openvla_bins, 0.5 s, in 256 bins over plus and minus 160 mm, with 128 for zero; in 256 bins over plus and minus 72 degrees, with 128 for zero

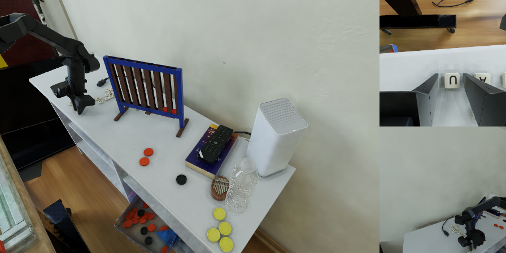R -455 -67 869, -22 85 48, -70 -48 53, 31. Camera 567, -1 -72 -70

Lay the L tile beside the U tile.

150 82 131 133 167 149 84
